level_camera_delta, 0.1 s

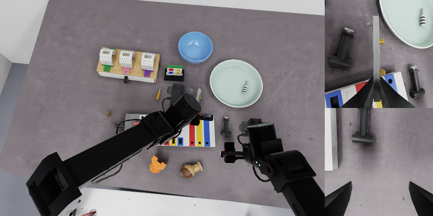R 258 693 81, 1 96 27, 100 -1 -2, 72. L 109 686 209, 50 76 43, 87 -44 -23, 8. Camera 763, 0 95 31, 100 0 0

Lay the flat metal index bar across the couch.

R500500500500500500499 L499476480498500476492
